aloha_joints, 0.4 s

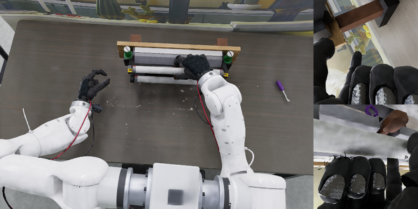R joints -81 -84 74 -121 -72 -4 52, 455 -6 279, 0 71 -71, -99 -8 -8, 21, tips 7 -139 201, 6 -166 193, 2 -128 109, 15 -127 98, 24 -125 89. L joints 55 -13 -4 -108 -42 -18 48, 444 276 182, 53 -84 9, 79 45 -42, 33, tips -18 137 193, -9 175 188, -18 123 105, -6 123 92, 0 126 80. Camera -41 48 1253, 34 1 -94, 7 -100 1
[0.968, -0.221, -0.063, -1.888, -0.732, -0.309, 0.836, 0.37, -0.018, 0.137, 0.193, -0.009, 0.175, 0.188, -0.018, 0.123, 0.105, -0.006, 0.123, 0.092, 0.000, 0.126, 0.080, -1.413, -1.465, 1.291, -2.115, -1.251, -0.075, 0.913, 0.23, 0.007, -0.139, 0.201, 0.006, -0.166, 0.193, 0.002, -0.128, 0.109, 0.015, -0.127, 0.098, 0.024, -0.125, 0.089]

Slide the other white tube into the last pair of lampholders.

[0.968, -0.221, -0.063, -1.888, -0.732, -0.309, 0.836, 0.40, -0.017, 0.137, 0.193, -0.009, 0.174, 0.188, -0.018, 0.123, 0.105, -0.006, 0.123, 0.093, 0.000, 0.126, 0.080, -1.409, -1.462, 1.297, -2.104, -1.243, -0.083, 0.911, 0.00, 0.007, -0.139, 0.202, 0.006, -0.166, 0.193, 0.002, -0.128, 0.109, 0.015, -0.127, 0.098, 0.024, -0.125, 0.089]
